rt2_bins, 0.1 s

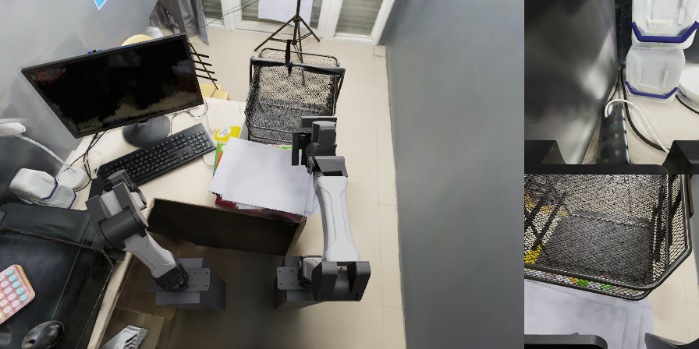R 334 -213 217, 73 0 -68, 0 -100 0, 74. L 224 511 12, -13 93 -34, 99 11 -8, 35. Camera -121 -48 984, 46 -2 -89, -2 -100 1

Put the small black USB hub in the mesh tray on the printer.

0 128 128 128 128 128 128 0 129 126 135 128 127 128 254
